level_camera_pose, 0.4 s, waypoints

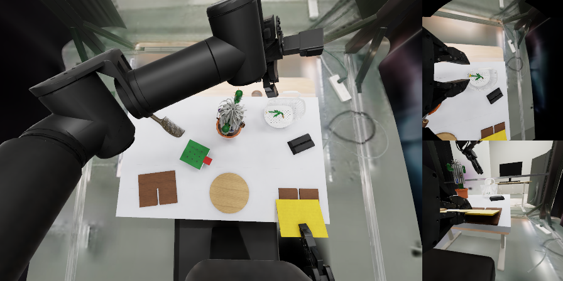R 293 691 -178, -10 40 91, 3 92 -39, 7. L 181 542 274, 44 90 -3, -9 1 -100, 42. Camera 729, -3 98 19, 100 3 0
R573673206490540591503592461007 L545636319544590497491501400042

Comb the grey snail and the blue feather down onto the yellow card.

R573667206490541591504591460000 L521642336534594496480503402042
